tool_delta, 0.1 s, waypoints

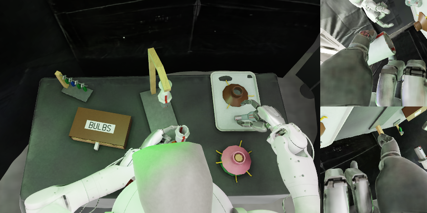R 350 1029 411, -65 70 30, -26 16 -95, 67, tips -57 -56 200, -55 -136 200, -26 -78 97, -6 -80 91, 13 -86 81. L 87 1015 303, 98 18 8, -11 16 98, 40, tips -48 73 196, -48 124 197, -25 79 97, -4 81 92, 15 86 82. Camera 1169, 0 92 40, 100 0 0

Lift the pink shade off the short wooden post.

R490515482501503495503t500499500i500501500m500500500l500500500 L500500500500501501487t500500500i500500500l500500500
